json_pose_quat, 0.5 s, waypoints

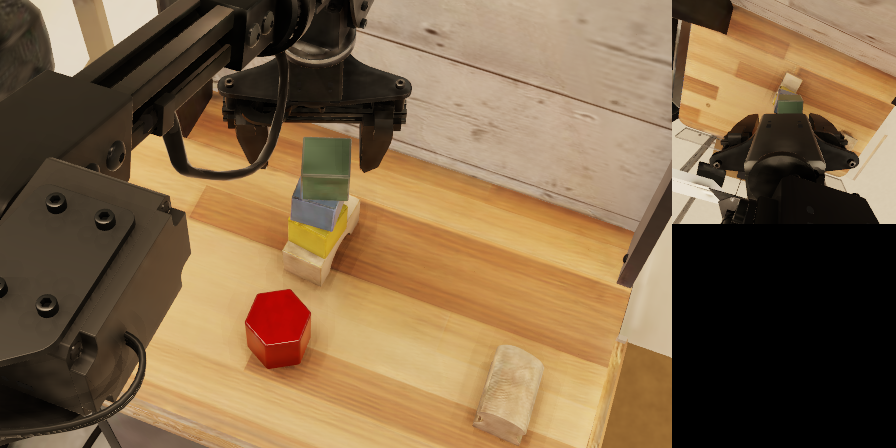R 307 11 142, -1 2 -100, 36 -93 -2, 55. Camera -3 -122 640, 46 18 -87, 36 -93 0
{"arm": {"position": [0.307, 0.011, 0.142], "rotation": [0.008, -0.984, -0.181, 0.003], "gripper": 0.055}}

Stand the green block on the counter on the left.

{"arm": {"position": [0.315, 0.007, 0.110], "rotation": [0.003, -0.984, -0.176, -0.006], "gripper": 0.056}}
